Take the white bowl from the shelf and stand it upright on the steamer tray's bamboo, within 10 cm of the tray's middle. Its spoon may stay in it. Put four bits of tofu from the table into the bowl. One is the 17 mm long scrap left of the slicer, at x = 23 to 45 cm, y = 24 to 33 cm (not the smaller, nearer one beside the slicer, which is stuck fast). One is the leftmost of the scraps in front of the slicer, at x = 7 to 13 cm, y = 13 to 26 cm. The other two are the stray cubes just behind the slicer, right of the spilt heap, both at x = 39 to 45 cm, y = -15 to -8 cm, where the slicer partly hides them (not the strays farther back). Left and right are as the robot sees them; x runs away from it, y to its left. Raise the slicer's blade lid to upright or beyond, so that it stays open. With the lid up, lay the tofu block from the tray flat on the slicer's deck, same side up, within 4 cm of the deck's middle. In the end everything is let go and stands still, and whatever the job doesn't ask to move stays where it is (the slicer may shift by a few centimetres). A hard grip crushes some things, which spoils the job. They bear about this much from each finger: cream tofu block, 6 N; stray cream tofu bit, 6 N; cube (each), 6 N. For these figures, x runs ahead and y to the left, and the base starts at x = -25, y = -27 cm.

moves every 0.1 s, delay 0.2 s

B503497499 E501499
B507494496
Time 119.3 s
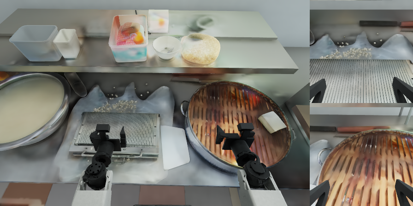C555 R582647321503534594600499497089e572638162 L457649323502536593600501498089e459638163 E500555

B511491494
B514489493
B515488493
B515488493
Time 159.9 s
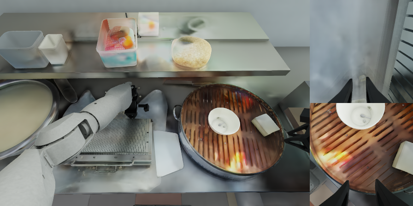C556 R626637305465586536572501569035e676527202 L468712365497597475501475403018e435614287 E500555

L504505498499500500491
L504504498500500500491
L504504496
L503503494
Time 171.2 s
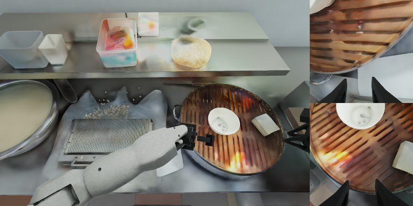C556 R626637305465586536572501569035e676527202 L539669316528589536483541410033e429640247 E500555

L467510475507497501500
L475507483505498501500e488505455
L475508482504498501500e493507448
L477509477506498500500
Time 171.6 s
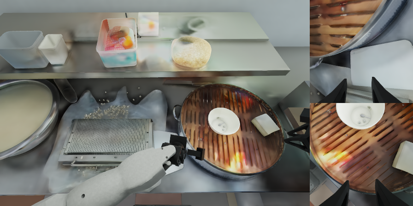C556 R626637305465586536572501569035e676527202 L527672308526586545485549414033e421642230 E500555

L473510469506498499500
L475512476503498501500e491498448
L474510482504498501500e496498446
L475507482507498500500
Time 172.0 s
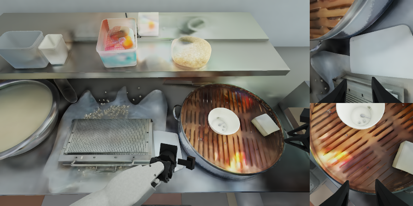C556 R626637305465586536572501569035e676527202 L517675302524581553488557418033e415641212 E500555

L470509474507498500500e486487442
L474513476502499501500e493490452
L473510483504498501500e495489454
L472508483506497500500
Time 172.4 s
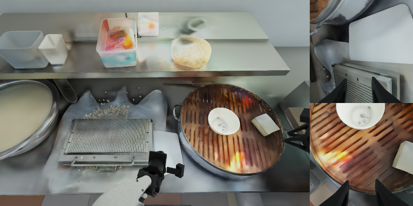C556 R626637305465586536572501569035e676527202 L506676298521576562490565424033e411638195 E500555

L468510481507497500500
L476511484503499501500
L476510486503499501500e495486469
L472506492506498500500e497485466
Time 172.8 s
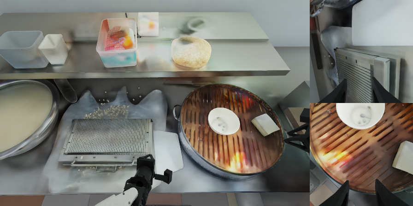C556 R626637305465586536572501569035e676527202 L494678294518569570493572431033e407632181 E500555

L464509488507496500500
L476513484503499500500
L476514485503499501500
L469509491506498501500
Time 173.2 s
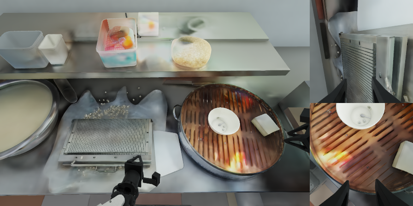C556 R626637305465586536572501569035e676527202 L484678294516561578496579439033e405627172 E500555

L463510490507497501500
L476513486e495485482
L477512487503498500500
L471508490506497500500
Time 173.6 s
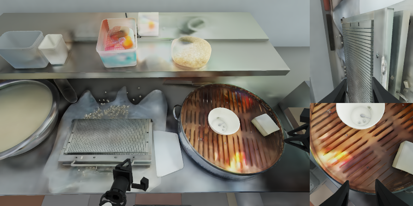C556 R626637305465586536572501569035e676527202 L472680292513553584496585447033e401620165 E500555

L464511489507497501500
L476513487503499501500e489486494
L476512488503498500500e489486496
L470507492506498500500
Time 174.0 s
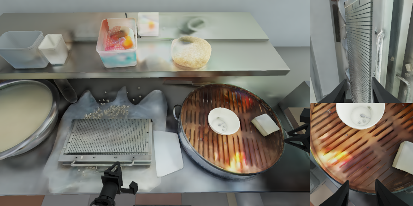C556 R626637305465586536572501569035e676527202 L460683289509545589498590455033e399614159 E500555

L463509491507497501500
L476513488503498501500
L477512490503498500500e493492499
L475508494505498499500e492493501
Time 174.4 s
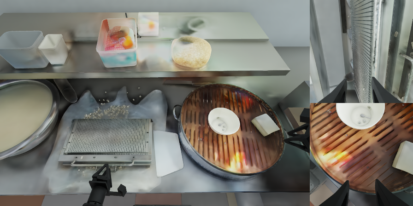C556 R626637305465586536572501569035e676527202 L447685288505535593498594465033e396610157 E500555

L472509496505498501500
L476509495503498501500
L484508498502499500500
L489507500502499499500e494500507
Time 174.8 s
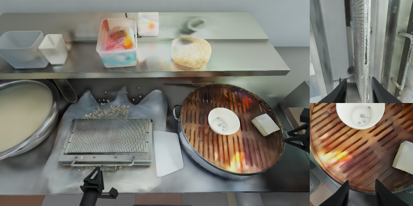C556 R626637305465586536572501569035e676527202 L439686287503528596499596472033e394608157 E500555

L490507503e493500509
L491505505501500501500
L493502505502500501500
L494502504
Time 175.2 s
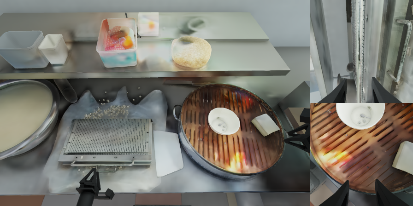C556 R626637305465586536572501569035e676527202 L434689287502526597500597474033e393608158 E500555

L495503503501499500500e495501508
L494503504502499500500e494501509
L495502504
L497502501
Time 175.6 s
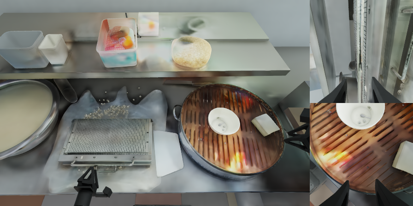C556 R626637305465586536572501569035e676527202 L432689288501523597500597477033e393608159 E500555

hold
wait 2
L500503508
L500505516
L500505523
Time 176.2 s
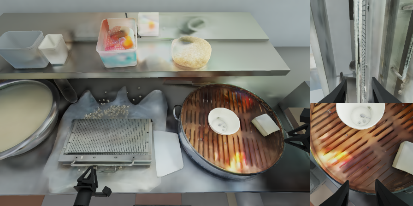C556 R626637305465586536572501569035e676527202 L431690289501523597499597477033e392609162 E500555

L501503524
L501490522496500500488
L501475521492500500488e476485517
L502458522491501500494e465473522
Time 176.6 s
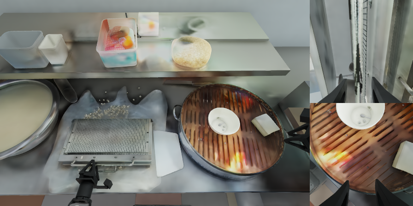C556 R626637305465586536572501569035e676527202 L431691297500524597500597476030e391612166 E500555

L499448526491501501500
L500433535493501502500
L500425543494502502500
L500439537502502502500
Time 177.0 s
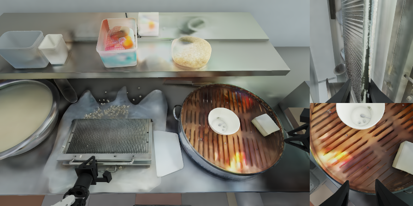C556 R626637305465586536572501569035e676527202 L431685299500549587502587451022e381604173 E500555

L500441543502502502500
L499446545494500501500
L500441555491501502500
L500444551503502503500
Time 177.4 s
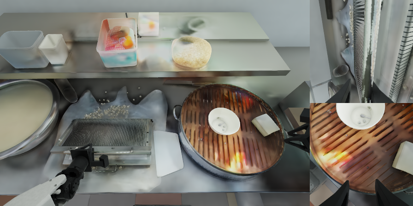C556 R626637305465586536572501569035e676527202 L431670308501562578502578438022e372596184 E500555

L498447555498501502500e493499544
L498459550493500501500
L498462553492500501500e501510549
L497459560491500501500e505514555
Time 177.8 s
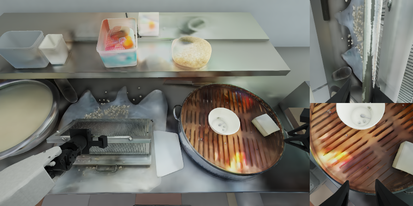C556 R626637305465586536572501569035e676527202 L431658321501570571501571430022e368593198 E500555

L497461555494500501500e506514548
L497462560492500501500e510519555
L497464565489500501500e515523564
L497465571487500501500e520525572
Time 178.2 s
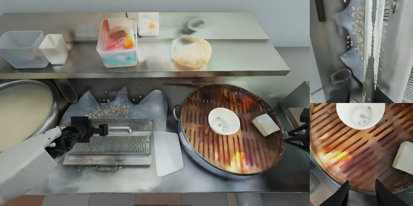C556 R626637305465586536572501569035e676527202 L432653330501577564500564423022e369596208 E500555

L498468563490500501500e518521563
L498470556492500501500e516518557
L498472562490500501500e521519565
L498475564489500501500e524519568
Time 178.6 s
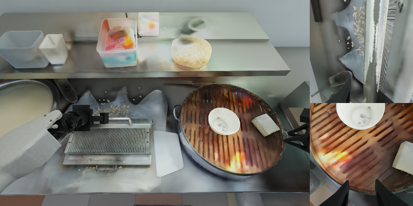C556 R626637305465586536572501569035e676527202 L432651337501582558500558418022e371599216 E500555

L498477558490500501500e523516563
L499479560489500501500e526515566
L499481553491500501500e523512558
L500482545494500501500e520508548
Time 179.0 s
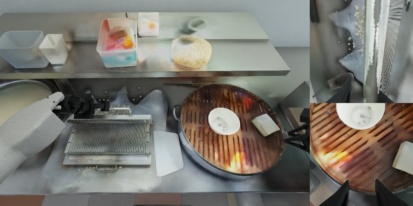C556 R626637305465586536572501569035e676527202 L431648348501587549500549413021e375604229 E500555

L500486549492500501500e523508551
L500488550492500501500e526507553
L500490548493500500500e526505551
L501490541495500500500e522503542
